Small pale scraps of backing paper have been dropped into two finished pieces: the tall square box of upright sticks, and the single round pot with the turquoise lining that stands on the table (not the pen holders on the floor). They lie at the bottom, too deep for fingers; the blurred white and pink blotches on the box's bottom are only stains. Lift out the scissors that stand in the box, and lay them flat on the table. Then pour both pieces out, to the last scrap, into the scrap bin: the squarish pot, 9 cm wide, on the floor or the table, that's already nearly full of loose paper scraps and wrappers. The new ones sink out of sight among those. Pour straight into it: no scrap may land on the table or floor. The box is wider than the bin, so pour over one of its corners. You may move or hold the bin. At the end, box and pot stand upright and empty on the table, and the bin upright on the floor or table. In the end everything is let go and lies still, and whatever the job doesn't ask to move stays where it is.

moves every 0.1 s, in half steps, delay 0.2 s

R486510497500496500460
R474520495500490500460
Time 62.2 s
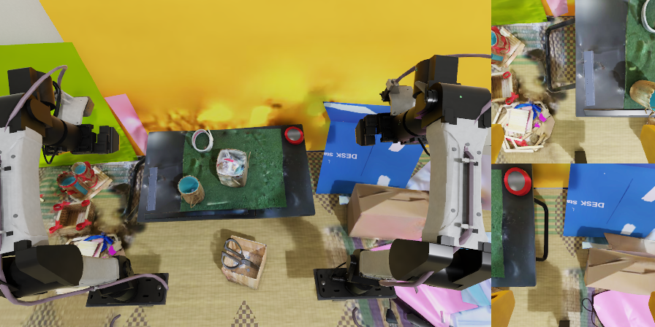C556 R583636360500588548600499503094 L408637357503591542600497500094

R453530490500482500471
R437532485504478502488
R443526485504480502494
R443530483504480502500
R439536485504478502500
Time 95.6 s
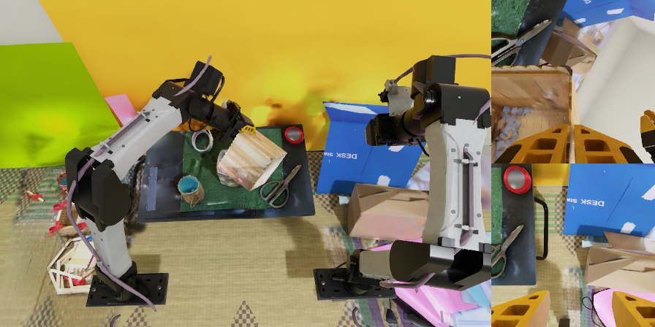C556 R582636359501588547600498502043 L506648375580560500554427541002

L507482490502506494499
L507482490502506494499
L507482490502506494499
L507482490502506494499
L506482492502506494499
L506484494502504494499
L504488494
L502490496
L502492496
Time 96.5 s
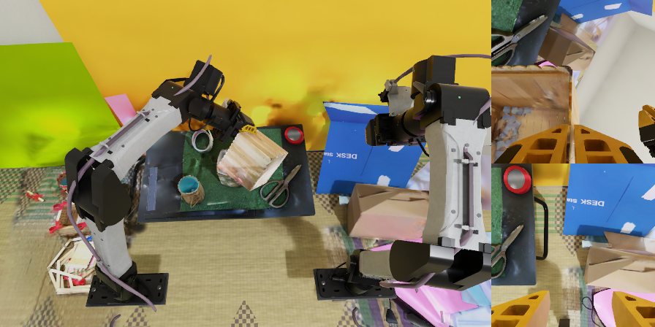C556 R582636359501588547600498502043 L506647374581558499554426540002

L502492496
L502492496
L502492496
L502492496
L500492498
L500494498
L500494498
L500494498
L500494498
L500494498
L496494504496500498499
L493494512492500494499
L489496523485500491499
L484510531479500489499
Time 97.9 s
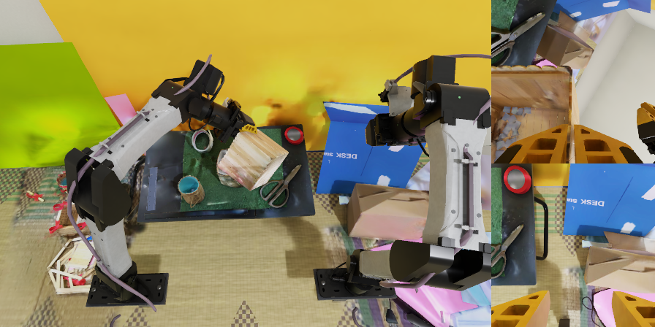C556 R582636359501588547600498502043 L507645374583556498552424539002

L484520531471500487499
L485520525469502486499
L489514519469502484499
L489512517467502482499
L489510517467502480499
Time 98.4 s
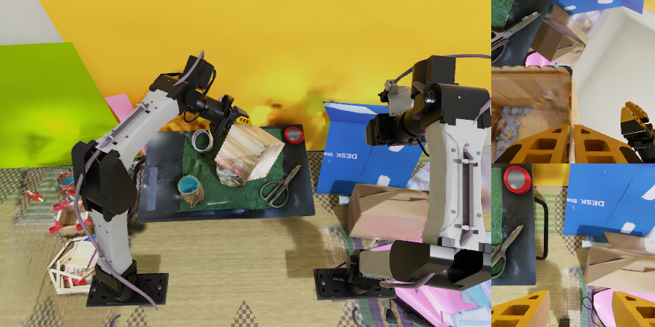C556 R582636359501588547600498502043 L503647381587549492546426549002

L487510517465502480499
L487510517465502480499
L487506517465502480499
L487506517465502480499
L487506517465502480499
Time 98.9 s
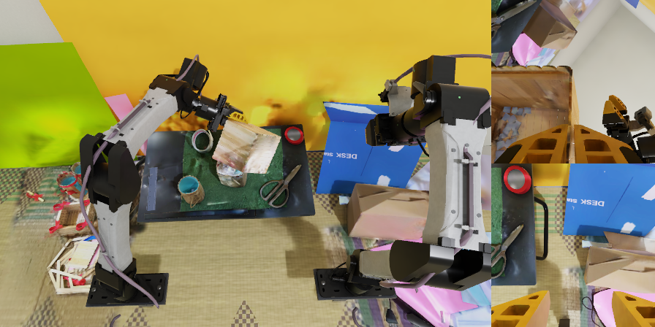C556 R582636359501588547600498502043 L500650385592536485537431561002

L489508515463502482499
L489508515465502482499
L493506510471502485499
L493506510473502487499
L493506510475502487499
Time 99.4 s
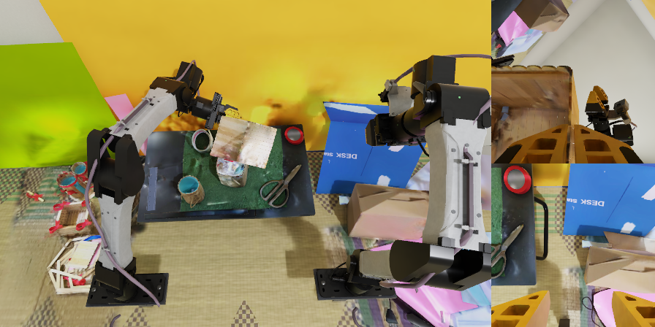C556 R582636359501588547600498502043 L498651389595522479530439573002

L493508510475502487499
L491512511477502489499
L492514508476502491499
L494514506482502493499
L496510504486502497499
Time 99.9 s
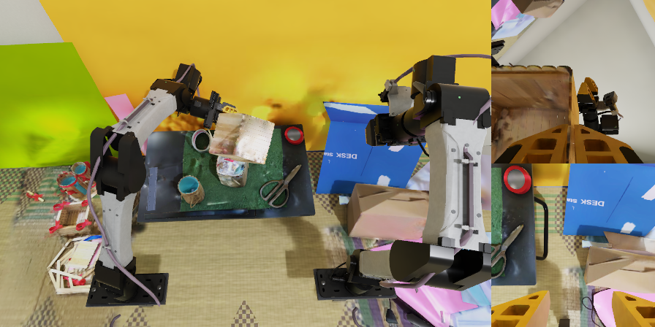C556 R582636359501588547600498502043 L497652391596515477527443578002

L496506502488502497499
L496508504492500498499
L496510504494500498499
L496510504494500498499
L496512502492500498499
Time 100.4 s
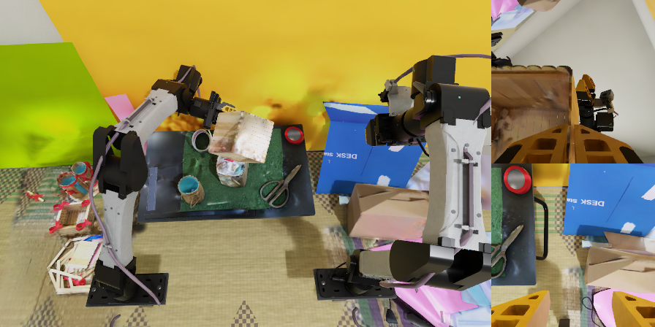C556 R582636359501588547600498502043 L497651391596513476527445579002

L496512502492500498499
L496512502492500498499
L496512500490500501499
L496514500490500501499
L494514500490500501499
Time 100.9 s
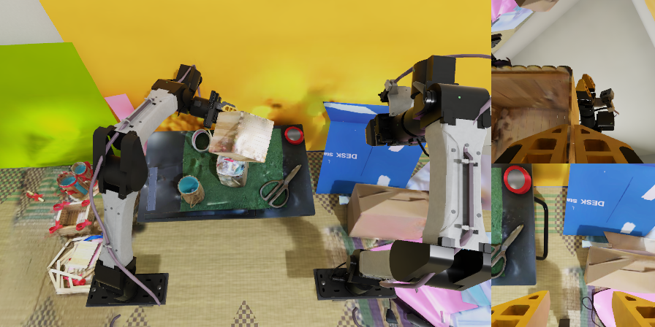C556 R582636359501588547600498502043 L497651391596512476527444578002

L496512502490500501499
L496512502492500498499
L496512504494500498499
L496512504492500498499
L496514502490500501499
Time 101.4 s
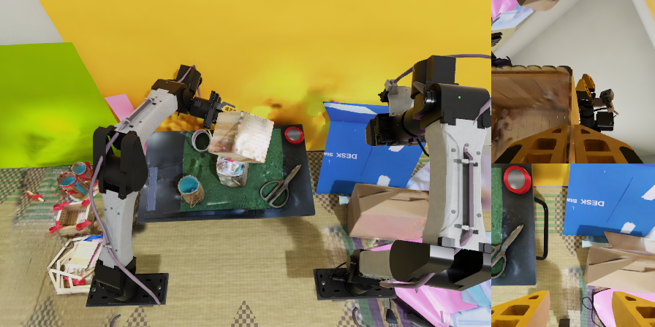C556 R582636359501588547600498502043 L497651391596512476527444579002

L496514502490500501499
L496512502490500501499
L496512502492500500499
L496512504492500498499
L496512504494500498499
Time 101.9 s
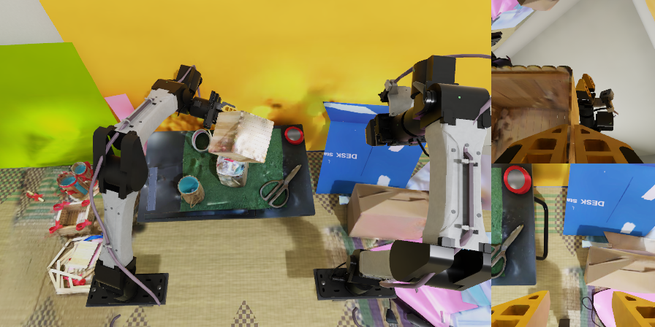C556 R582636359501588547600498502043 L497651391596512475527446580002

L496512504494500498499
L496514502492500500499
L496514502492500500499
L500502500498500500499
L504492500506500500499
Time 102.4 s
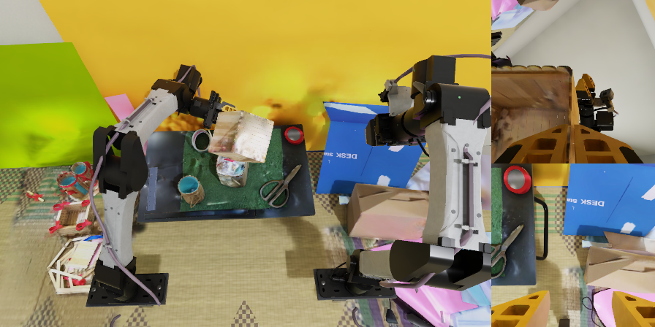C556 R582636359501588547600498502043 L497651391596512475527446579002

L516472493518502501499
L523454485530502500499
L531444480542502502499
L539440474548504503499
L539446474552504503499
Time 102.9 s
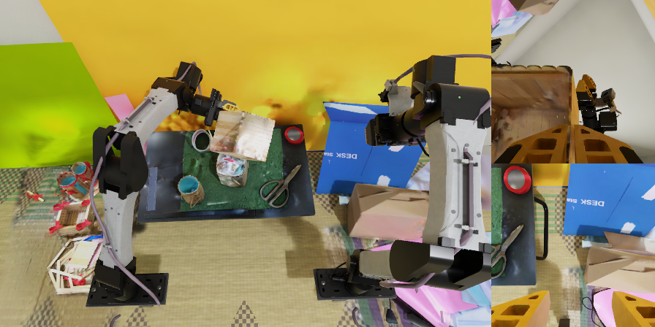C556 R582636359501588547600498502043 L500648391596516477528435570002

L537454480556502503499
L537468484558502503499
L535476486558502505499
L538488490556502505499
L538492494558502505499
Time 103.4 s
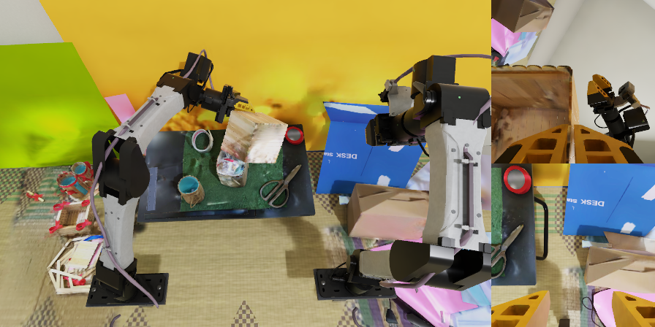C556 R582636359501588547600498502043 L509643388595524480531416544002

L538494496560502505499
L536496494560502507499
L536498494560500507499
L536500496558500507499
L534502494557500509499
